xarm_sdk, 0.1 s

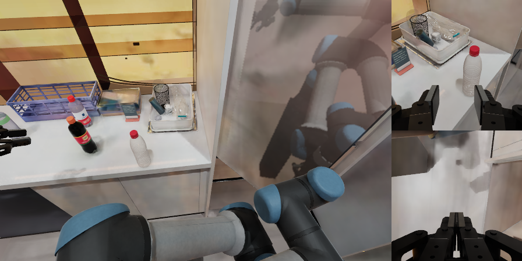R 184 -351 403, 10 9 -99, 99 9 11, 1. L 385 389 683, 53 -67 -52, -79 -62 0, 35. Camera -8 -58 1094, 66 -8 -75, -12 -99 0
right.set_servo_cartesian([184.1, -351.0, 403.5, 173.9, -4.6, 95.7])
right.set_gripper_position(11)
left.set_servo_cartesian([384.7, 388.5, 683.3, 179.8, -58.6, -51.6])
left.set_gripper_position(354)

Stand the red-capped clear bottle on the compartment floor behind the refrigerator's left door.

right.set_servo_cartesian([264.5, -269.6, 432.2, 163.7, -0.3, 86.2])
right.set_gripper_position(2)
left.set_servo_cartesian([384.7, 388.7, 683.2, 179.8, -58.6, -51.6])
left.set_gripper_position(355)
